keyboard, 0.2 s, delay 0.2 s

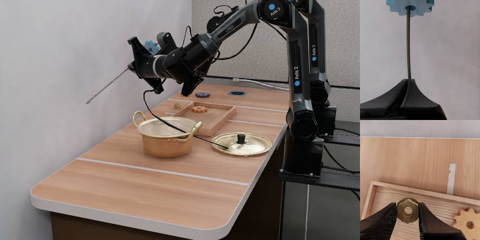R 18 387 1465, -46 88 -9, 23 22 95, 29. L -129 268 1292, -57 15 81, 42 90 13, 3. Camera 484, 0 31 95, 100 0 0

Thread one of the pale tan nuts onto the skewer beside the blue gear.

R> a9 r28 s5 k7 e2 j4 x29 L> x3
